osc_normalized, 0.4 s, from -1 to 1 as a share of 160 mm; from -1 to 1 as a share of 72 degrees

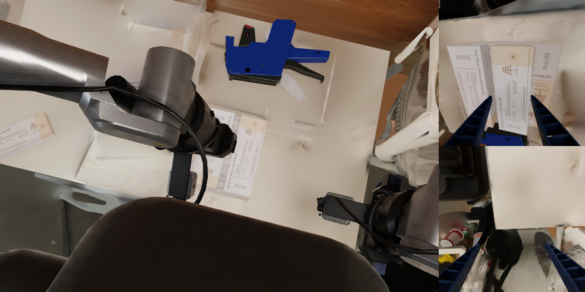R 218 -270 118, 0 0 -100, 100 0 0, 99. L 293 37 94, 0 -23 -97, -1 97 -23, 59. Camera 142 -15 915, 18 5 -98, 25 -97 0

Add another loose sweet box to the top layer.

[0.000, 0.000, 0.000, 0.000, 0.000, 0.000, -0.97, 0.000, -0.095, 0.003, -0.028, -0.002, 0.000, -0.16]
